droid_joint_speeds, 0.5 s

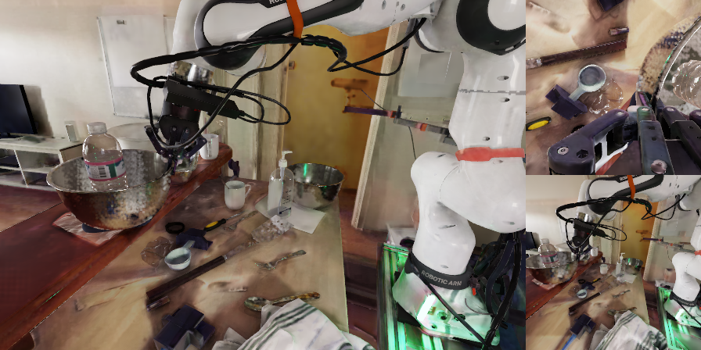R joints 30 2 -12 -109 10 125 49, 590 231 318, 18 22 -96, 55 79 28, 8. Camera 208 626 522, 35 -86 -38, -92 -40 4

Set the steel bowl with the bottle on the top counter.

[0.02, 0.31, 0.05, 0.42, 0.02, -0.10, 0.10, 1.00]
